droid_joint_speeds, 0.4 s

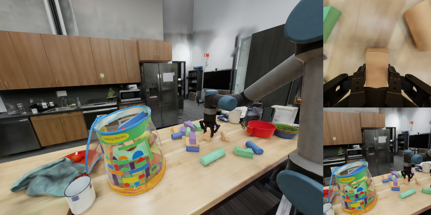R joints -203 -82 123 -131 -90 59, 473 -55 40, 0 0 -100, -99 -14 0, 34. Camera 116 563 431, 80 -53 -27, -57 -82 -7

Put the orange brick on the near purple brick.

[0.35, -0.26, -0.29, 0.56, -0.02, -0.35, 1.00]
